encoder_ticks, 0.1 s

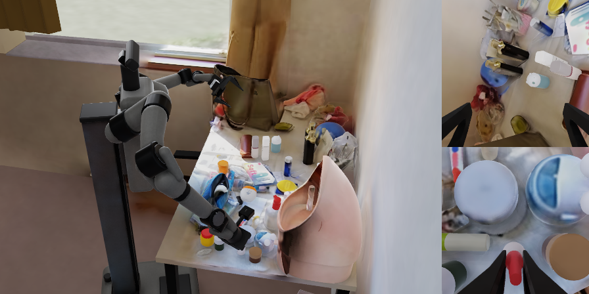R joints -36 86 -74 -101 44 -1 -20, 328 -345 53, 38 38 -84, 71 -70 0, 16. L joints 38 55 57 -129 13 -20 -58, 408 324 268, 71 -54 -46, -61 -16 -77, 89. Camera 97 -1530 1287, 11 82 -56, 99 -13 0
1637,3032,1212,901,2546,2041,1815,16,2484,2673,2696,575,2194,1825,1393,89

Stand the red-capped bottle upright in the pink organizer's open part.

1618,3057,1208,873,2548,2051,1804,5,2467,2677,2681,551,2228,1903,1386,89
